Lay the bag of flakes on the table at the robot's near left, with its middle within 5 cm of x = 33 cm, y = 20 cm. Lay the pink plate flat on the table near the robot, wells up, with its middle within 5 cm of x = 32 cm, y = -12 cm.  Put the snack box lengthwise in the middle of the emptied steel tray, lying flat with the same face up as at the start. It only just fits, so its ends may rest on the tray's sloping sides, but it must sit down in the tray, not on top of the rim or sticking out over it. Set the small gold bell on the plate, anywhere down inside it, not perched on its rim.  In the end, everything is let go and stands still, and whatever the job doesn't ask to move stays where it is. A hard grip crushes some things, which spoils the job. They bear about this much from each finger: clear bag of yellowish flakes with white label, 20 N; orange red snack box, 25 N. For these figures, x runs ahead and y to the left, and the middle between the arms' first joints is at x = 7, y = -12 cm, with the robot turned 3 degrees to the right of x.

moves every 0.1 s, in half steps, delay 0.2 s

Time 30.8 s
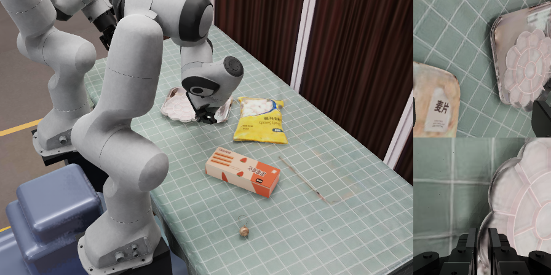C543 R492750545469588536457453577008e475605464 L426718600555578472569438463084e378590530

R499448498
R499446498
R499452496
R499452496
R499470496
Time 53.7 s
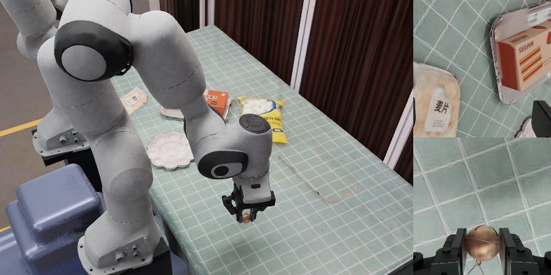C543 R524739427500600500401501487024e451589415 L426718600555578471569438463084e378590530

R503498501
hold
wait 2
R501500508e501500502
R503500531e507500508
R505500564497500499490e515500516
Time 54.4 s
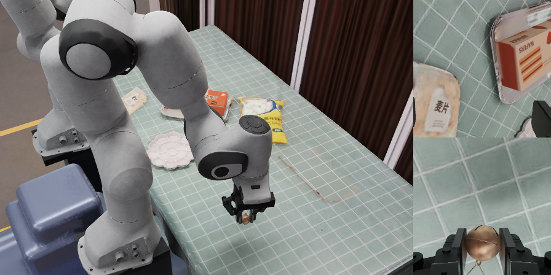C543 R523740427500600500401500487024e453589416 L426718600555578471569438463084e378590530

R503500597e521500526
R493502622e526500535
R477504643499502498490e523502543
R458504659e520502548
R433506667e514504553
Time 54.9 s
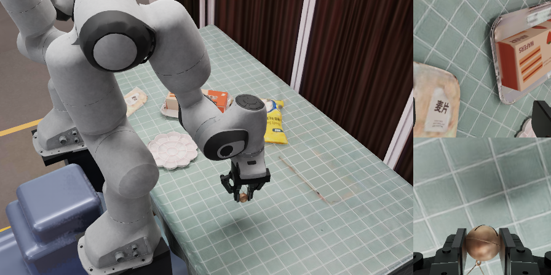C543 R522740449501600499401501487024e455589421 L426718600555578471569438463084e378590530

R411508664e505504554
R387508654e499504554
R370510637e492506548
R364508614503500501490e486506542
R369508588e484506536
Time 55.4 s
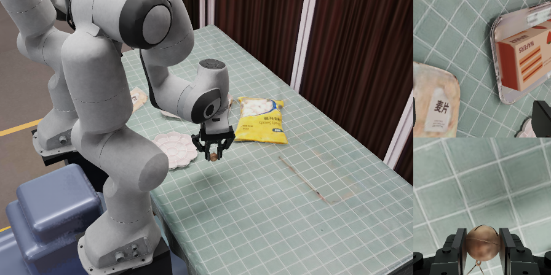C543 R500741491502600499401502487024e456590433 L426718600555578471569438463084e378590530

R386508565503502503490e485504529
R412508544e490504523
R449506524e497504516
R484504508e500502506
hold
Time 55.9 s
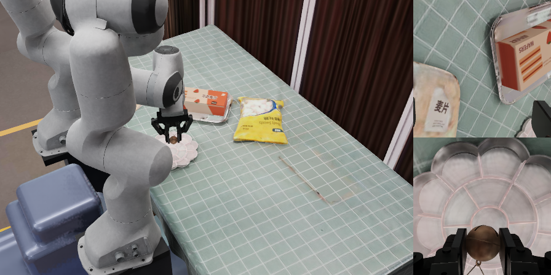C543 R470743509500600500401500487024e452591441 L426718600555578471569438463084e378590530

R504502500
hold
hold
R503520501
R503536501
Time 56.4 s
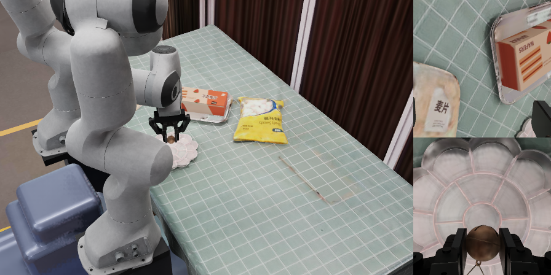C543 R469743510500600500401500488024e453591442 L426718600555578471569438463084e378590530

R503544501
R501536504
R501522504
R501520502
R500512500
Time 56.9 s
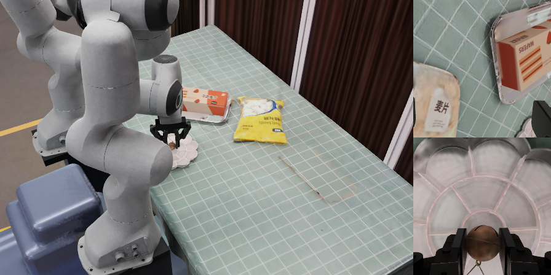C543 R469751510500600500401500488024e457594450 L426718600555578471569438463084e378590530

hold
R501496502500500500521
R500496500500500500521
R500474500498500501521
R499450498498500501513
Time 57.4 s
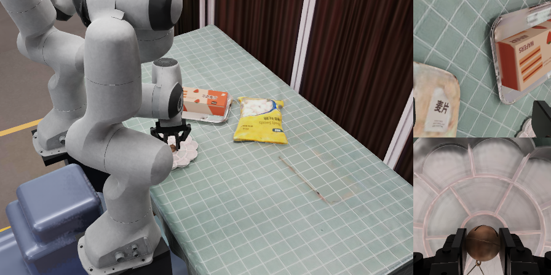C543 R469753510500600500401500487024e459596453 L426718600555578471569438463084e378590530

R500420500500500500540
R499410496500500500540
R498402494500500500539
R499394496498500501533
R497436497498500501523
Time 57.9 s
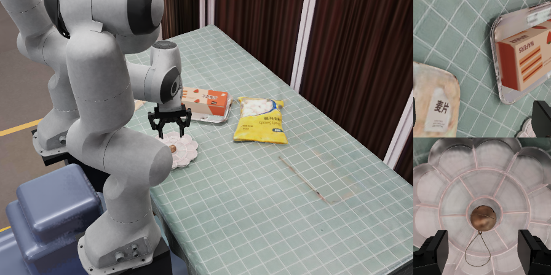C543 R470737511500600500401501488057e450590437 L426718600555578471569438463084e378590530

R497482497499500503514
R501514497
R502506499
R500494500
hold
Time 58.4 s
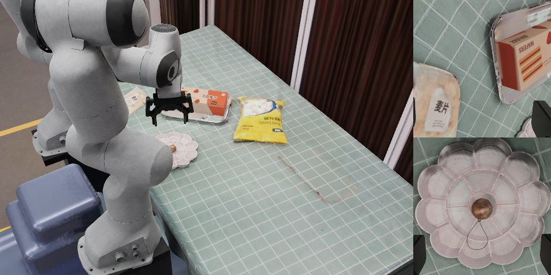C543 R470727510500600500401500488085e444589425 L426718600555578471569438463084e378590530

hold
hold
hold
hold
hold
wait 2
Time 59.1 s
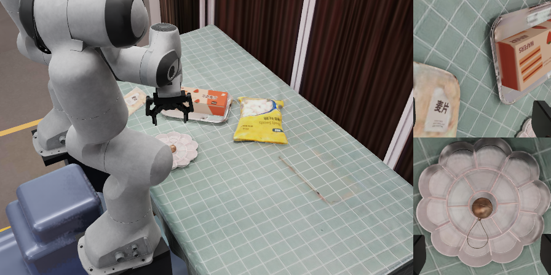C543 R470726510500600500401500488085e444589424 L426718600555578471569438463084e378590530

hold
hold
hold
hold
hold
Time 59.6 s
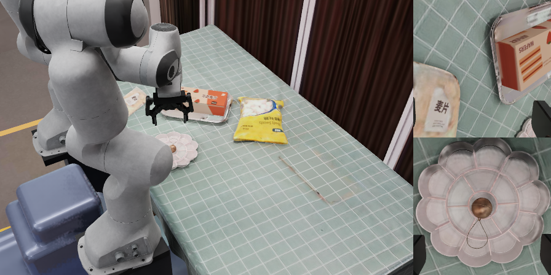C543 R469726510500600500401500487085e444589424 L426718600555578471569438463084e378590530

done
